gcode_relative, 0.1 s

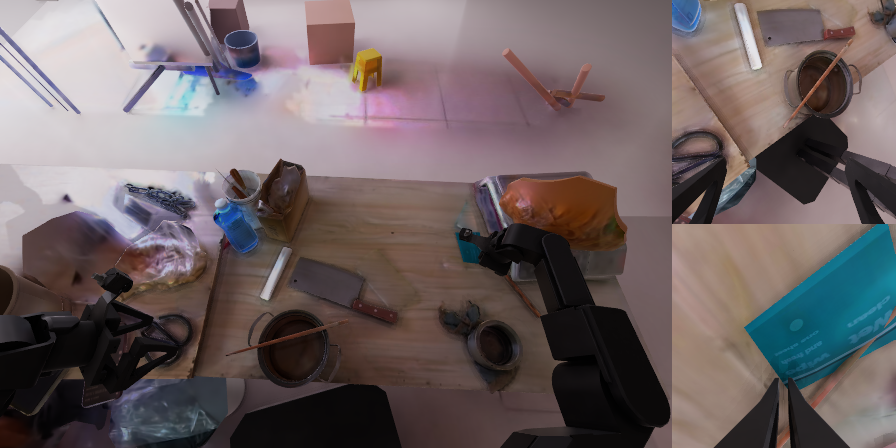R 518 -593 16, 7 -7 -100, 68 -73 9, 7. L 475 147 261, 6 -53 -84, -71 -62 34, 92. Base. Camera 353 -121 745, 46 -12 -88, -24 -97 1

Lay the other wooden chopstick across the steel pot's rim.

T1 G91 G1 X3.4 Y1.4 Z1.0 A-0.1 B0.0 C0.2 S6.0
T2 G91 G1 X0.0 Y0.0 Z0.0 A0.0 B0.0 C0.0 S91.5
M100 (base) 0.0 0.0 -0.1
